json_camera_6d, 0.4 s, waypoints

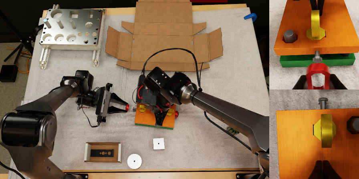R 71 73 822, -19 35 92, 13 -92 37, 0. L -40 66 855, 89 28 37, -13 92 -37, 22. Camera 853, -7 -37 -93
{"right": {"position": [0.071, 0.073, 0.822], "rotation": [-0.973, -0.193, -0.127, 0.133, -0.917, 0.375], "gripper": 0.000}, "left": {"position": [-0.040, 0.066, 0.855], "rotation": [0.439, -0.277, -0.855, -0.134, 0.920, -0.367], "gripper": 0.022}}

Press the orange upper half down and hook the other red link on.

{"right": {"position": [0.087, 0.092, 0.838], "rotation": [-0.983, -0.179, -0.050, 0.143, -0.898, 0.416], "gripper": 0.000}, "left": {"position": [-0.026, 0.068, 0.855], "rotation": [0.441, -0.279, -0.853, -0.136, 0.919, -0.370], "gripper": 0.000}}
